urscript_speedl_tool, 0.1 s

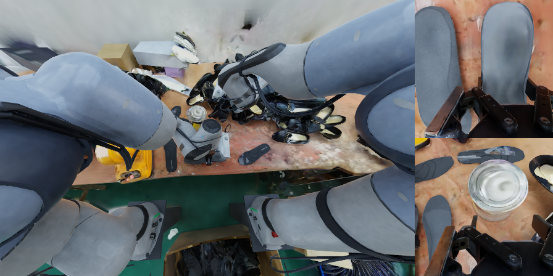R 30 558 486, -60 79 13, 21 0 98, 88. L 20 687 233, 0 100 -1, 1 -1 -100, 67. Camera 701, 2 88 47, 100 -2 0

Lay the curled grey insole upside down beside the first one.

speedl(in_tool([0.004, -0.006, 0.000, 0.00, 0.00, 0.00]), a=5) # right
rq_move(1) # right
speedl(in_tool([0.000, 0.000, 0.000, 0.00, 0.00, 0.00]), a=5) # left
rq_move(134) # left
